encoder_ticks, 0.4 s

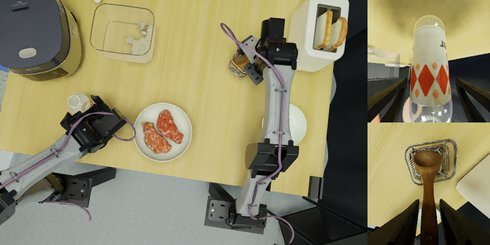R joints 4 133 132 -82 5 -40, 474 -299 148, 13 -8 -99, 68 -71 15, 37. L joints -40 87 50 -48 -51 97, 279 250 121, 55 56 -62, -71 70 1, 89. Camera 186 -96 1052, 10 1 -100, 15 -99 0
2093,3559,3553,1111,2108,1587,37,1593,3039,2619,1501,1465,3153,89

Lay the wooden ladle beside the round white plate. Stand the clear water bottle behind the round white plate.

2091,3575,3564,1085,2089,1587,0,1612,3042,2598,1567,1466,3200,30
